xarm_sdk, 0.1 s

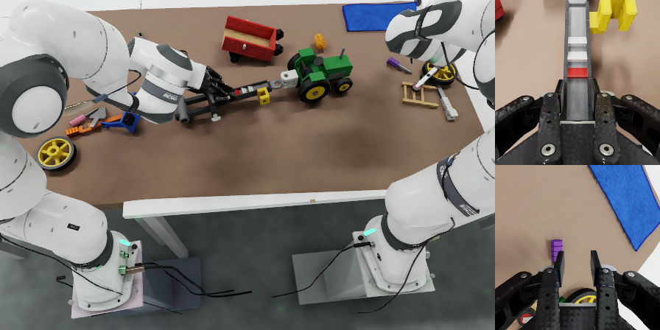R 576 -535 124, 52 -6 -85, 67 -59 45, 33. L 441 32 58, 14 -69 -71, -98 -19 0, 33. Camera -235 17 914, 44 -3 -90, -6 -100 0
right.set_servo_cartesian([576.1, -535.3, 124.1, 152.3, -15.5, 56.6])
right.set_gripper_position(321)
left.set_servo_cartesian([441.3, 32.3, 58.1, -179.8, -45.0, -78.9])
left.set_gripper_position(319)

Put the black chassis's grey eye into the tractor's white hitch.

right.set_servo_cartesian([576.1, -535.2, 124.1, 152.3, -15.5, 56.6])
right.set_gripper_position(327)
left.set_servo_cartesian([451.5, 10.9, 57.7, -179.9, -45.8, -78.2])
left.set_gripper_position(3)
